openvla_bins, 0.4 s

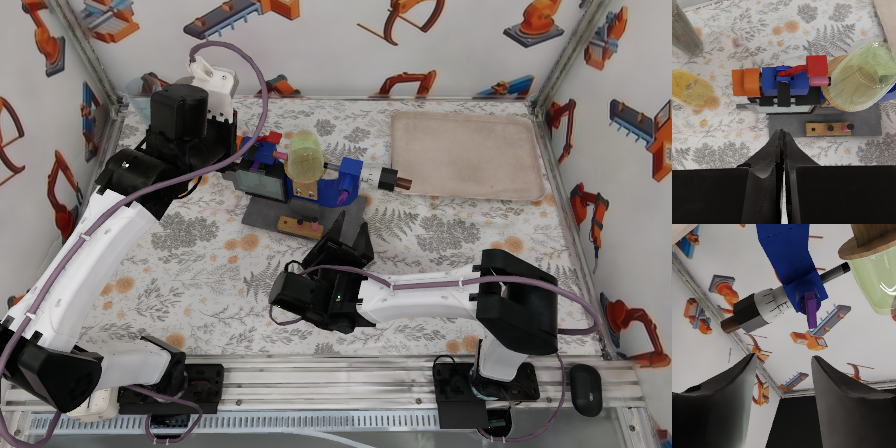R 27 1 859, 11 -70 70, -84 -44 -31, 44. L -180 -138 800, 22 -47 85, 97 23 -12, 0. Camera 954, 2 -49 -87

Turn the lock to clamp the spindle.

120 122 131 131 143 121 117 128 128 128 128 128 128 0
